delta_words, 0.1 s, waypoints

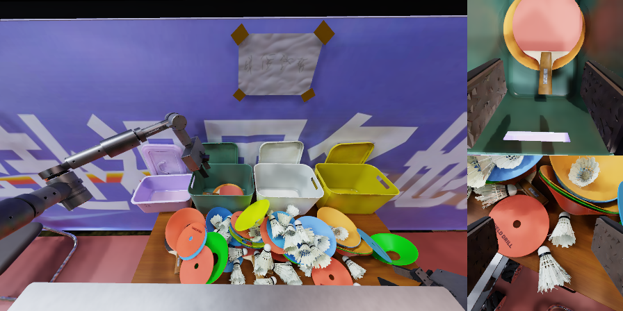R 482 595 161, -27 75 60, 90 -1 43, 67. L -139 541 579, 35 94 0, -2 1 -100, 52. Base. Camera 793, 0 61 79, 100 1 0

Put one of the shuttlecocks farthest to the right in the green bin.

R right 14 down 48 near 27 tipnear 4 ccw 6 tipright 2 close 1 L left 1 up 61 away 13 tipaway 8 cw 2 tipright 5 close 1 B500500499
